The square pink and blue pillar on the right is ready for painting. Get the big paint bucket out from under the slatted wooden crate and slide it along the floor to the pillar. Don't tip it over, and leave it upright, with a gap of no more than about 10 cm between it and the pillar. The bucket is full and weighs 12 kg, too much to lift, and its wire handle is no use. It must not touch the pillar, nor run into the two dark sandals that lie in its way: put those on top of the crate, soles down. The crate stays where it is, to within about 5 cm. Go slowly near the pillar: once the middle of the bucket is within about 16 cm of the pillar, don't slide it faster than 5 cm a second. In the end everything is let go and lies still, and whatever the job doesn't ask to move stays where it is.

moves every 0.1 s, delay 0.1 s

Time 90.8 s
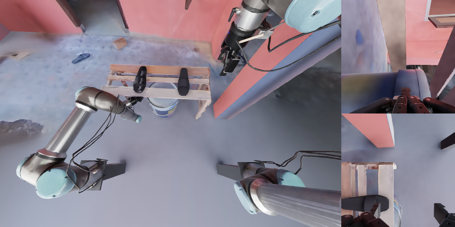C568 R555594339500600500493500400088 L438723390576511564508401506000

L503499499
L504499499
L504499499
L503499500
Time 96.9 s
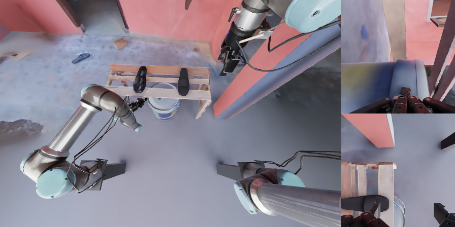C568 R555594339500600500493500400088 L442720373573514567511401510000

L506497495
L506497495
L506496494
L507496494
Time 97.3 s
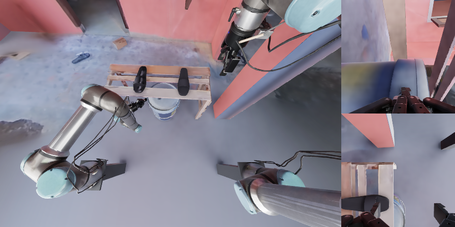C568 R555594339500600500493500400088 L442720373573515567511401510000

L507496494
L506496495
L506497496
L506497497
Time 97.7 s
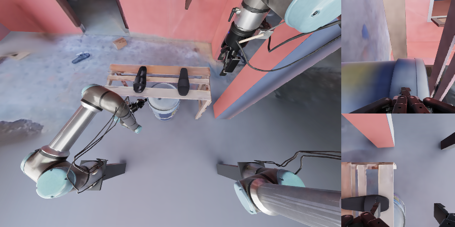C568 R555594339500600500493500400088 L442720372573515567511401510000

L506497497
L506497497
L505497497
L505497498
L505497498
L505497498
L505497498
L505497498
L505497498
L506497495
L506497492500500500500
L507497487
L508497482
L509497479
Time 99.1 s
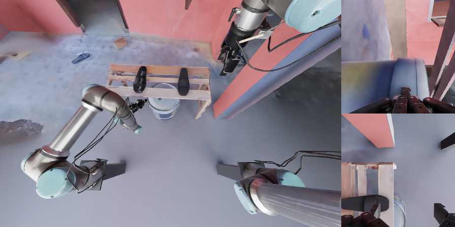C568 R555594339500600500493500400088 L443720370572515567511401511000

L510496477500500500500
L510497476
L510497476500499501500
L511497475
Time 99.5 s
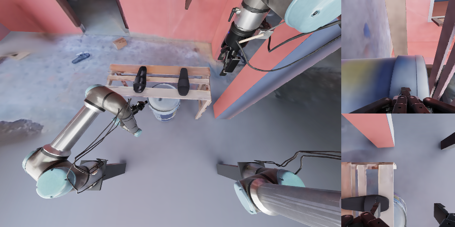C568 R555594339500600500493500400088 L444719365572516568511401511000

L511498475
L510498479499500500500
L510498479
L511498478499500500500
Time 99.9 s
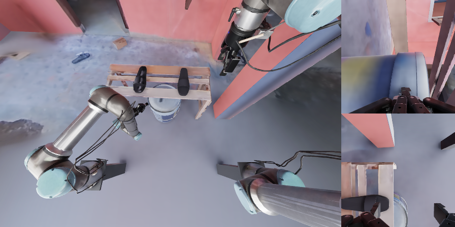C568 R555594339500600500493500400088 L445719360571517569512401512000

L512498477499499501500
L500500500500500500500
L500500500
L495500502
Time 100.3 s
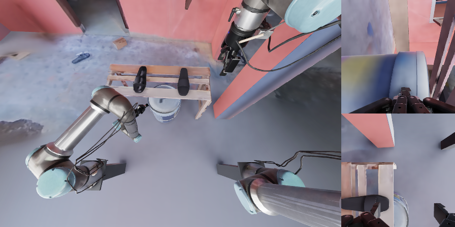C568 R555594339500600500493500400088 L446720358570518569513402513000

L490499503
L486498502
L484498500
L484497499
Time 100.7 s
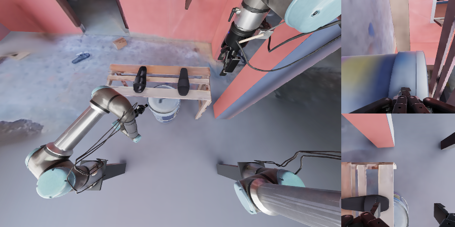C568 R555594339500600500493500400088 L444720358570518569513402513000

L486499504
L491500503
L494501503
L497501502
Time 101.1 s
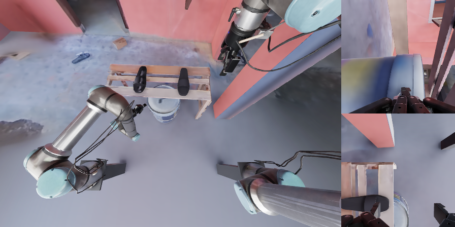C568 R555594339500600500493500400088 L441719358571517569512401512000

L498501501
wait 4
L500501500497499502500
L500502499495497504500
L500502499491495508500
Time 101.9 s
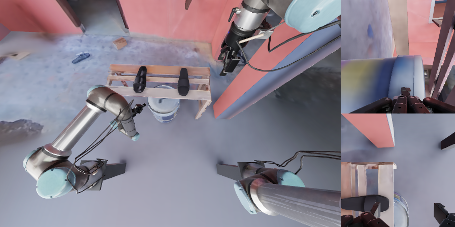C568 R555594339500600500493500400088 L440720359570519569513402513000

L500503498487493512500
L499503498484491514500
L499504497482490516500
L498504497481490517500
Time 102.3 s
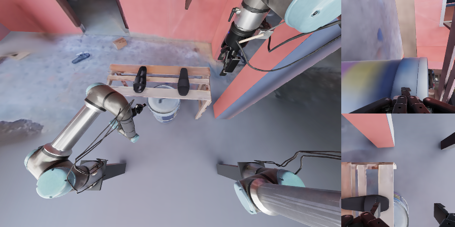C568 R555594339500600500493500400088 L440720358565530570520405523000

L498504496481489517500
L498503496483491515500
L498502496486492513500
L498501497490494509500
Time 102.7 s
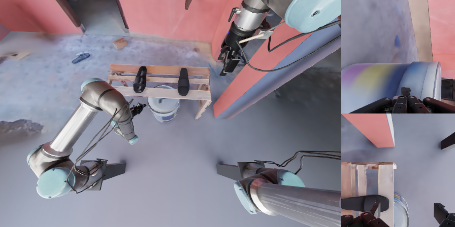C568 R555594339500600500493500400088 L440721358554549568530413540000

L499501498494496505500
L499500499497498503500
hold
hold
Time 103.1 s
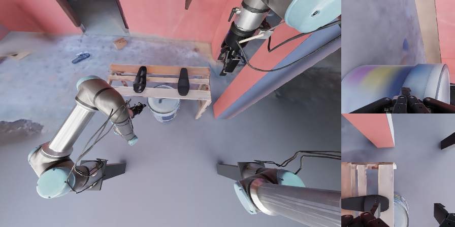C568 R555594339500600500493500400088 L439722357548557567533418546000

hold
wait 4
L506496501
L511493503
L514491504
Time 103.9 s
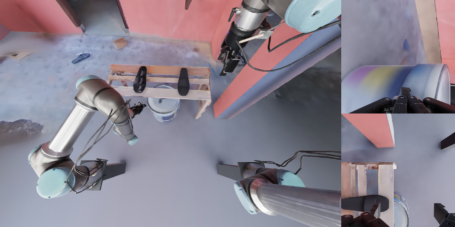C568 R555594339500600500493500400088 L439721357547557567533418547000

L516490505
L516491502
L515492499
L514494494499499500500
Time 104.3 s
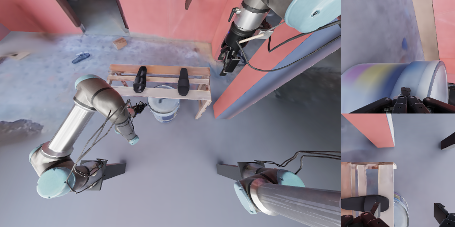C568 R555594339500600500493500400088 L443719358547557567533418547000

L515494488
L518495483499498500500
L519496479
L520496477
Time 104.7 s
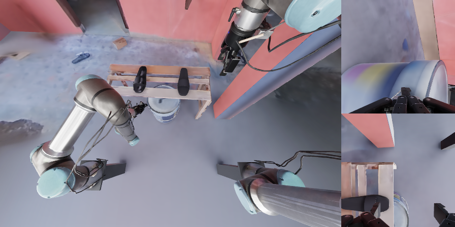C568 R555594339500600500493500400088 L443719357546558567533419548000

L524496472499498500500
L527496467
L527497469499498500500
L526497471
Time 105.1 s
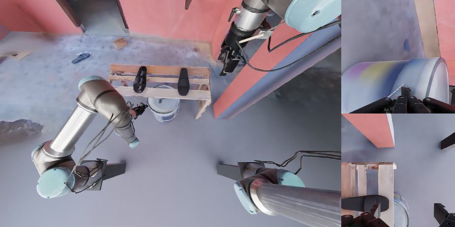C568 R555594339500600500493500400088 L444719354544559568533419549000

L529497467
L528497469499499499500
L531497465
L532497465499498499500
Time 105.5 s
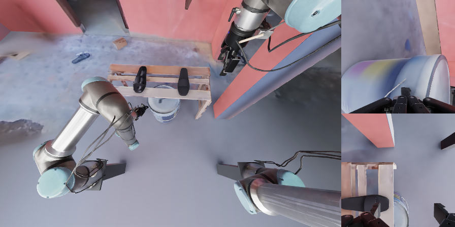C568 R555594339500600500493500400088 L446719351542560568533420550000

L533497465
L536497462499498499500
L536497464
L537497463499498499500
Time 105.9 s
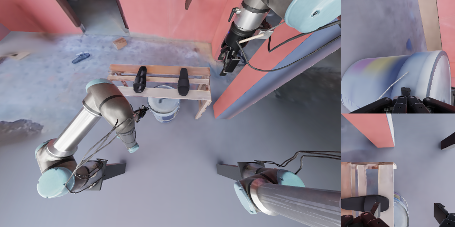C568 R555594339500600500493500400088 L447719349541560568533420551000

L541498459498497499500
L538498463
L539498463
L539498464499498499500
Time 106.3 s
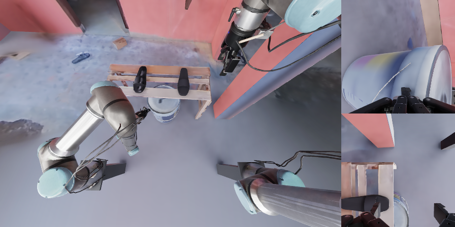C568 R555594339500600500493500400088 L450719345540561568532421552000

L545498458498497499500
L540498464499497499500
L540498464499497500500
L537499466499497500500
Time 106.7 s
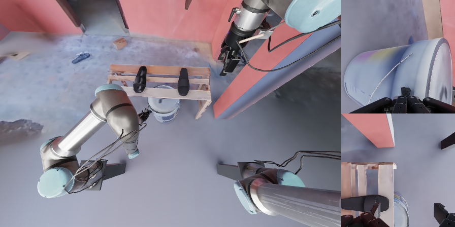C568 R555594339500600500493500400088 L454719341539561568532421553000

L542499463498496500500
L536499469499497500500
L527500476499497500500
L520501484
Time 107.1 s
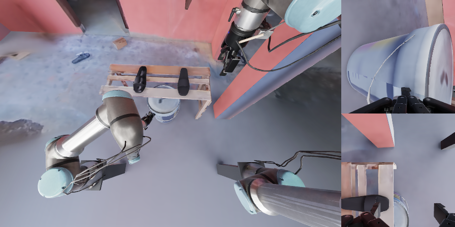C568 R555594339500600500493500400088 L464719332537562569530422555000

L518502486
L518502488499498500500
L519502488499498500500
L517502490
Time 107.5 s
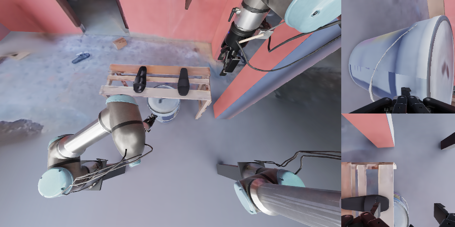C568 R555594339500600500493500400088 L468719329536563569529422555000

L518502490499498501500
L519502490499498501500
L520502490499497501500
L520502490
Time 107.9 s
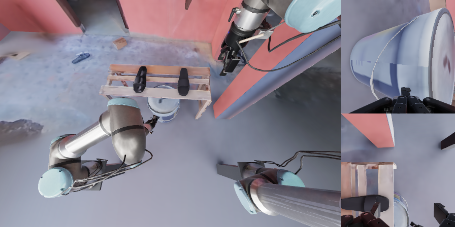C568 R555594339500600500493500400088 L472720327535563569529423557000

L521502490
L522502490499498500500
L522502491
L523502491499498500500
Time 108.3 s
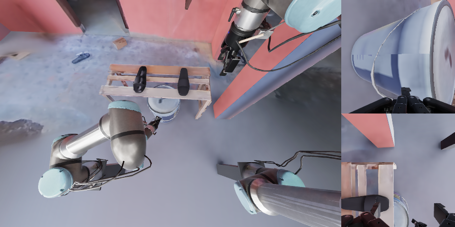C568 R555594339500600500493500400088 L477720324533564569528423558000

L519502493
L519502493
L519501493499498500500
L521501493
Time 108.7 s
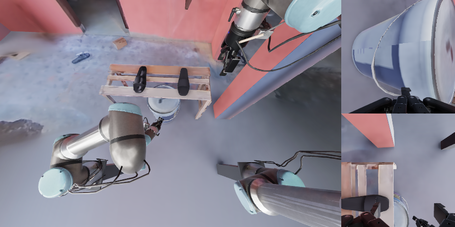C568 R555594339500600500493500400088 L482721322532565569527424559000

L522501493499498501500
L520502494
L521502494
L521502495499498500500
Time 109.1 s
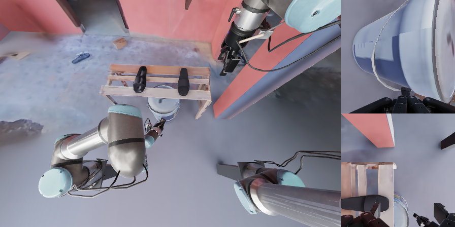C568 R555594339500600500493500400088 L487721321531565569527424560000

L523502494
L524502494499498500500
L519502496
L520502496499498500500
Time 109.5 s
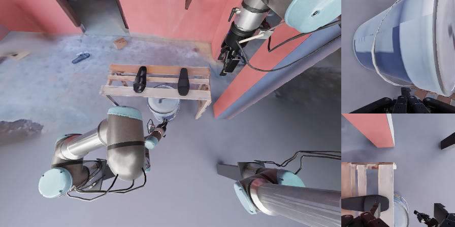C568 R555594339500600500493500400088 L492722319530566569526425560000

L520502497
L522502497499498500500
L522502497
L523502497499498501500
